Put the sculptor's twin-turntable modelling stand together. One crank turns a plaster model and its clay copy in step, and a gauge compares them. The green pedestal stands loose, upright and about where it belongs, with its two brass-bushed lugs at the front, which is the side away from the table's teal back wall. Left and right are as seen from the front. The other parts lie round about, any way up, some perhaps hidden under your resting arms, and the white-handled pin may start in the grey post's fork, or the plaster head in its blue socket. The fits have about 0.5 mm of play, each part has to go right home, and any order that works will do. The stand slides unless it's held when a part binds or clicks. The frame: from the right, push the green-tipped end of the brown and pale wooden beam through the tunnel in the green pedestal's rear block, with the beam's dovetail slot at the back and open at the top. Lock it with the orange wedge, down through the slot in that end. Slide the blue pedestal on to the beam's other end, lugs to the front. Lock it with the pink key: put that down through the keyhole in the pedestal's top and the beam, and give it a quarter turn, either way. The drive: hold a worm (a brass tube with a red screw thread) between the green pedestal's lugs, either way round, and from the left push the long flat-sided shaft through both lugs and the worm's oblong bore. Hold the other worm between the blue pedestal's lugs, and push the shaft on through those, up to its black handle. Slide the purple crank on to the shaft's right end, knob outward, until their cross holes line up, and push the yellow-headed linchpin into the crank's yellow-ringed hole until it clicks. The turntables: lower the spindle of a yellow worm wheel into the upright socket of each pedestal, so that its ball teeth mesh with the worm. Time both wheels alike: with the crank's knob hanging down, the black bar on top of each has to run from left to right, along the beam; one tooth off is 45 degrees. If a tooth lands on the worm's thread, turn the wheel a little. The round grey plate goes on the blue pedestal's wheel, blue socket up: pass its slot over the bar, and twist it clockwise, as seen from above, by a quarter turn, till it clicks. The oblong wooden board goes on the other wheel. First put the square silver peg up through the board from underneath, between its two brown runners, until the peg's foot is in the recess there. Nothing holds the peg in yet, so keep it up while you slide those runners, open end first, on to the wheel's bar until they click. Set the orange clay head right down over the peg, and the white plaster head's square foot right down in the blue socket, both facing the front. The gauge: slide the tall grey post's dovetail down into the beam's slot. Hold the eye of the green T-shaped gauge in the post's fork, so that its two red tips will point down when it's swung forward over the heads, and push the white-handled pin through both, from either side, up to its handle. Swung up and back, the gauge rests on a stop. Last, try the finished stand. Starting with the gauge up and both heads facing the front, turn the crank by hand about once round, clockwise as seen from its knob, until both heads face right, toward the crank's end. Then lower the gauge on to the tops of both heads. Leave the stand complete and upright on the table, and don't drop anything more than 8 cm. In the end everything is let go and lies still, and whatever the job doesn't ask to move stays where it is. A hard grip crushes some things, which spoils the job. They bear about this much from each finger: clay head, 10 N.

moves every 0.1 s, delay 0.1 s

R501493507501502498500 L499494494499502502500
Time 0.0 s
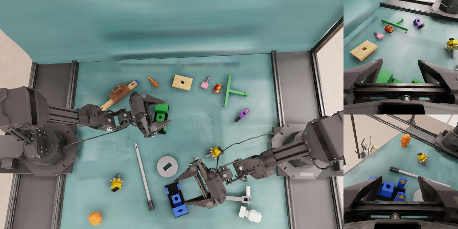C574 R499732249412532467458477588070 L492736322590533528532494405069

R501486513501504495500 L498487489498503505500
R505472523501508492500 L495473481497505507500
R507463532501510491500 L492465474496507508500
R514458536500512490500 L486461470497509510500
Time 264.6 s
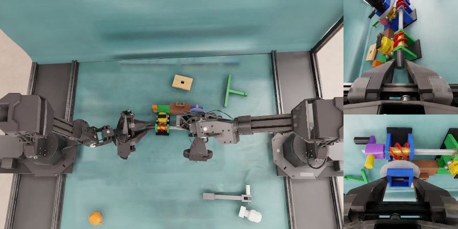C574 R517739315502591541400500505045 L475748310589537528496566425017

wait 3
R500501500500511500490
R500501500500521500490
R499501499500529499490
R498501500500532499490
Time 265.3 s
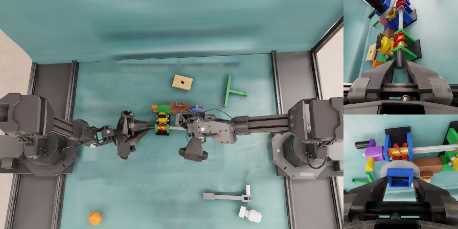C574 R517740315508591540402499522045 L475748310589537528496566425017

R498501500500532499490
R498501501499533499490
R498501501499533500490
R498501501499533500490
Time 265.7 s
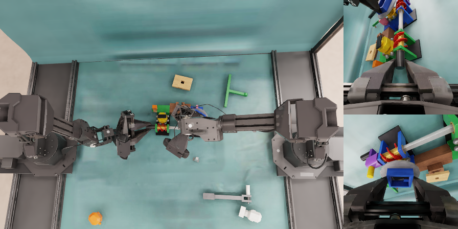C574 R517740315524591534419499559045 L475748310589537528496566425017

R497501501499533500490
R498501501499533500490
R497501502499533500490
R498501503499533500490
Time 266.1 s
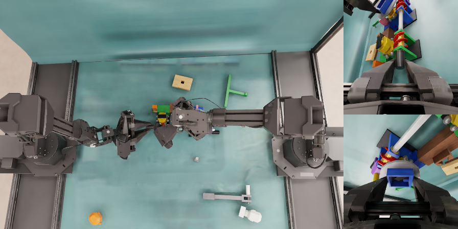C574 R517740315535591522449499586045 L475748310589537528496566425017

R497500503499533500490
R498501504499534500490
R499501504499534500490
R498501503499533500490
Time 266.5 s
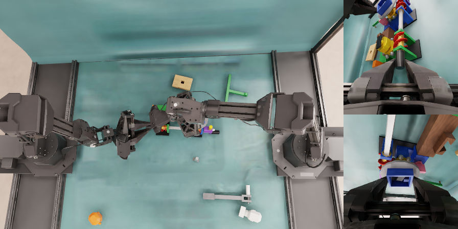C574 R517740315541591506489499599045 L475748310589537528496566425017

R498501503499530500490
R498501502499528500490
R499501502499517500490
R498501501499507501490
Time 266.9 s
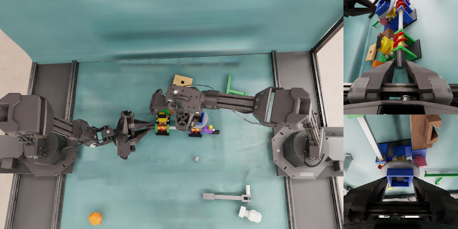C574 R518740315540591490525500597045 L475748310589537528496566425017

R498501501500503501490
R497501501
R498501501
R497501501
R498501501
R498501501
R498501501
R498501501
R498501501
R498501501
R498501501
R499500501500496500490
R500500500500491500490
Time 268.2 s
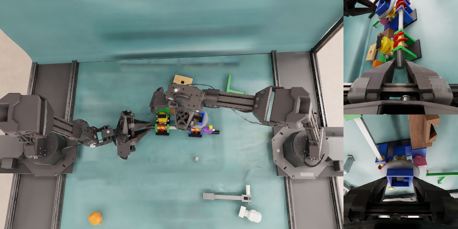C574 R518740315540591490526500597045 L475748310589537528496566425017

R499500500500486500490
R500500500500484500490
R500500499500489500518
R500500500500494500518
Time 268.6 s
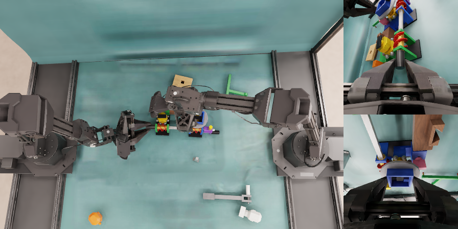C574 R518740316541591494514500599047 L475748310589537528496566425017

R500499500500497500514
R500497500
R499497499
R499497499
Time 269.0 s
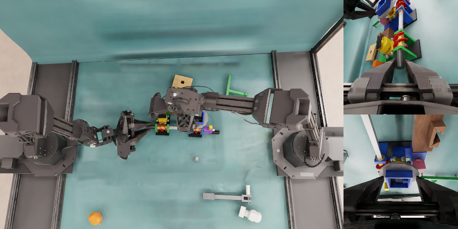C574 R518740316542591496511499599062 L475748310589537528496566425017

R500498499
R499498499
R498498498
R497490499
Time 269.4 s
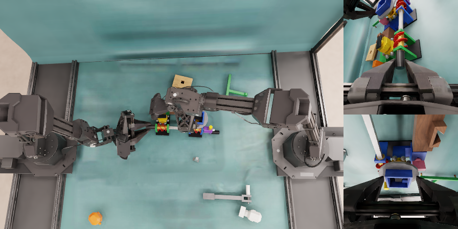C574 R518740316542591496510500599062 L475748310589537528496566425017

R494482500
R488474505506503505500
R484470508511505508500
R474466520525513520508
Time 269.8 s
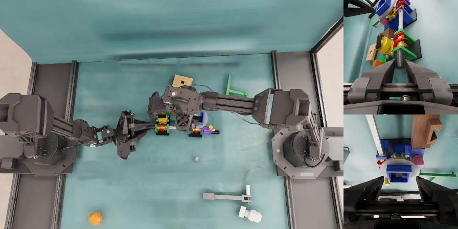C574 R516735317541591500512495599062 L475748310589537528496566425017

R466462530537519531508
R464464548539509534505
R467468561536496530500
R473473572534482520500
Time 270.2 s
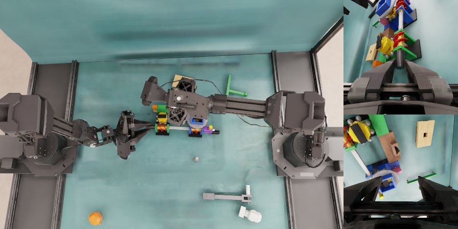C574 R505726328514594532531465589069 L475748310589537528496566425017

R477474577533474512500
R480476579534464500500
R482476578536457492500
R483480567535453484500
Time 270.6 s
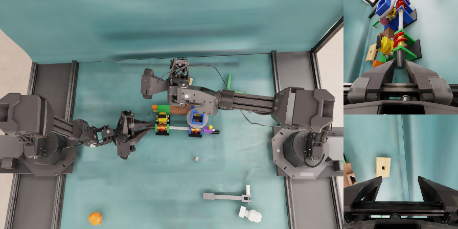C574 R497720353488574566503434575069 L475748310589537528496566425017

R484484556534451479500
R486492541532450475500
R487497529531450473500
R493507515528450471500
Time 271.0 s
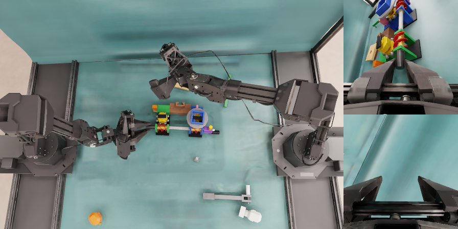C574 R491718371461553576445421527069 L475748310589537528496566425017

R497515505526450469500
R504526495524449468500
R511533489522449467500
R522542480518449466500
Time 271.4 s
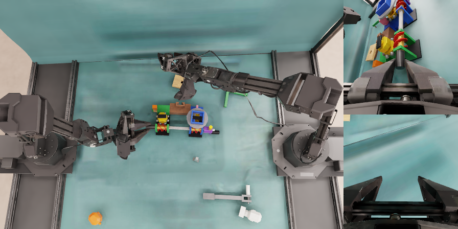C574 R489727371438552559422452460069 L475748310589537528496566425017

R531547475516449466500
R536544474511454470500
R539539476508460474500
R534529482505471481500
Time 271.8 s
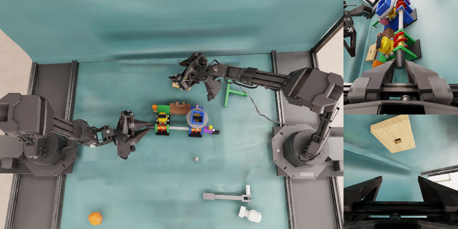C574 R499744361435570530451492413069 L475748310589537528496566425017

R529521485502478487500
R517510492501489493500
R510502498500496497500
R505498501
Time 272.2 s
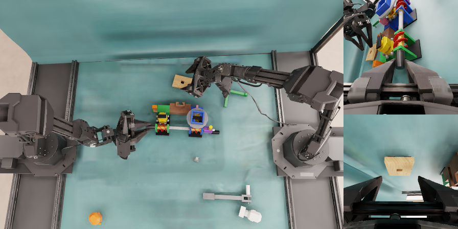C574 R507752356441579517475501403069 L475748310589537528496566425017

R504497502
R503497503
R503497503
R503498502
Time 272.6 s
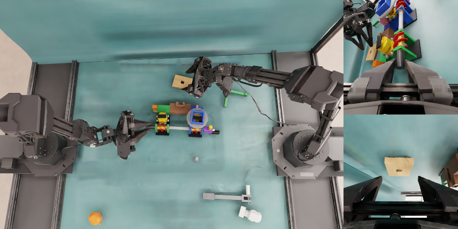C574 R507751356441579516475501403069 L475748310589537528496566425017

R502499502
R501500501
hold
hold
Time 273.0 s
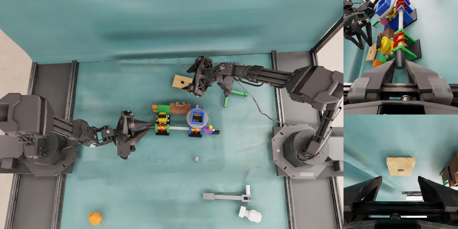C574 R508751357441579517474501403069 L475748310589537528496566425017

hold
R496508500
R492515501
R490521501
R489522501
R491515500500500500492
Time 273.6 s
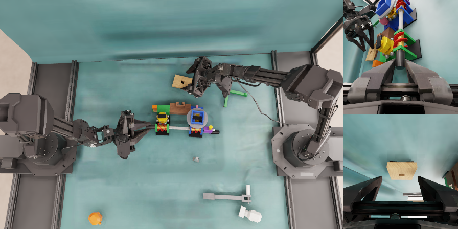C574 R507755358441579517473501404069 L475748310589537528496566425017

R493508498500499500492
R494505498500499500495
R494504498
R495504498
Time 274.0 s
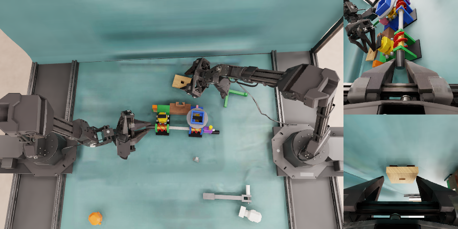C574 R506757358441579518472500404062 L475748310589537528496566425017

R495504498
R496503498
R498501499
R499500500500499500469
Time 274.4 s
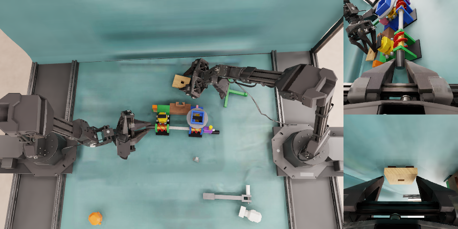C574 R505757357441579517473500404062 L475748310589537528496566425017

R500501500500500499469
R500500500500500500480
R500501500500500500480
R501501500500500500480
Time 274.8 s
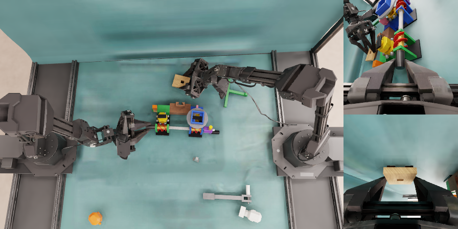C574 R504757357441579517473501404051 L475748310589537528496566425017

R501490500
R500479499
R500471500
R498463502
